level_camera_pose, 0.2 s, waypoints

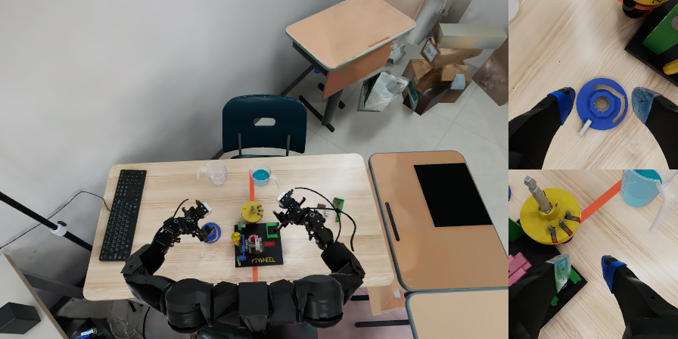R 73 1123 466, -57 66 49, 66 0 75, 30. L -195 1143 423, 49 77 40, 63 0 -78, 55. Camera 1242, -1 87 50, 100 2 0
R518781366443566549566500575030 L451786356549577540563500422055

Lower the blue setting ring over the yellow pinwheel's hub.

R517777362441564550564500577072 L447790351545582536564499423056
